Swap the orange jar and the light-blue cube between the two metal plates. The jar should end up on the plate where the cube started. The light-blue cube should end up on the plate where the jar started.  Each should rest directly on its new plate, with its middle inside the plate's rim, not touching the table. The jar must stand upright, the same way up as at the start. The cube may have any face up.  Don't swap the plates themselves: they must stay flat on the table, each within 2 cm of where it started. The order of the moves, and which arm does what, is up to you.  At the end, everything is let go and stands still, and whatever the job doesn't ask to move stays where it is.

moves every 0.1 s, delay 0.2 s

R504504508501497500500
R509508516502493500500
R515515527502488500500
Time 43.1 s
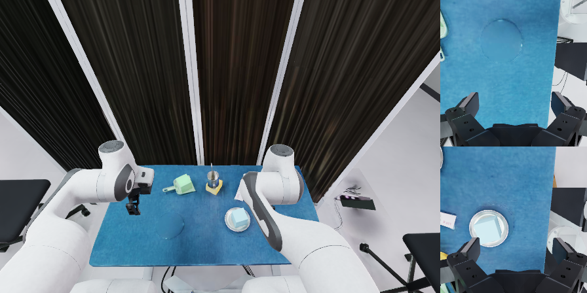C545 R549704356501600497505497400085e552618240 L423702357501600500505500400085e426618239

R521522535501485500500
R523525538500484500500
R524527542499483500500
R524527544498482499500
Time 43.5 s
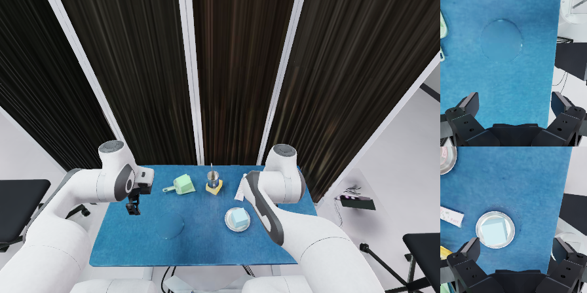C545 R552706362500600501515501401085e553617244 L423702357501600500505500400085e426618239

R524527546498482499500
R519522538498486499500
R519522538498485499500
R520523540498484499500
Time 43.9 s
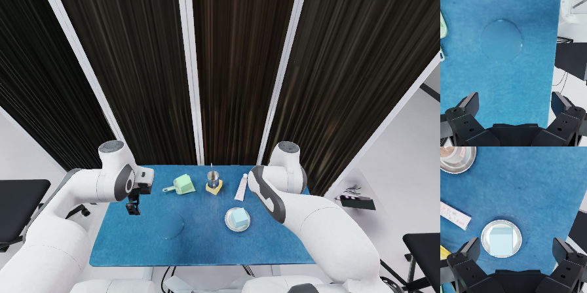C545 R559713374499600502532502405085e554612259 L423702357501600500505500400085e426618239

R523525543498482498500
R520522537498486498500
R520525538498486498500
R520526539499484499500
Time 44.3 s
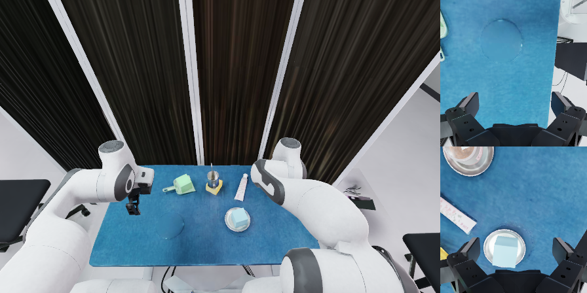C545 R564717382499600501543502410085e555610271 L423702357501600500505500400085e426618239

R522528542499482499500
R518525535499486500500
R518528536499486500500
R517530538499485500500
